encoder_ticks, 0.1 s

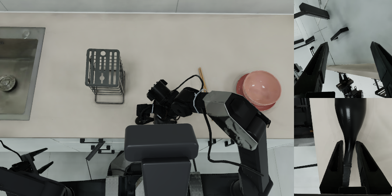R joints 49 118 -75 26 4 -38, 247 -17 57, 1 33 -94, 100 -6 -1, 13. L joints 71 153 -39 15 -52 -8, 136 435 -82, 53 -61 -59, 85 36 39, 56. Camera 28 32 939, 33 -2 -94, -3 -100 1
2603,3389,1199,2342,2093,1613,13,2853,3783,1609,2214,1462,1962,56

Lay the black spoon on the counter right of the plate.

2608,3376,1176,2361,2085,1620,0,2853,3783,1609,2214,1462,1962,56
